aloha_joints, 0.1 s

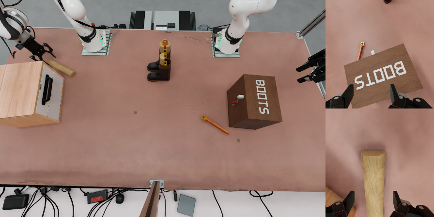R joints -47 -1 -17 -159 27 143 29, 181 -792 63, 16 31 -94, -88 47 0, 70. L joints 9 -7 11 -110 -22 97 138, 500 601 414, 4 -40 -92, -90 38 -20, 65. Camera 836 32 936, -32 -1 -95, -2 100 0
[0.159, -0.129, 0.185, -1.925, -0.377, 1.693, 2.401, 0.74, -0.827, -0.026, -0.292, -2.776, 0.474, 2.489, 0.514, 0.79]

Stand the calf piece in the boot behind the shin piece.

[0.159, -0.129, 0.185, -1.925, -0.377, 1.693, 2.401, 0.73, -0.801, 0.030, -0.278, -2.779, 0.556, 2.539, 0.465, 0.80]
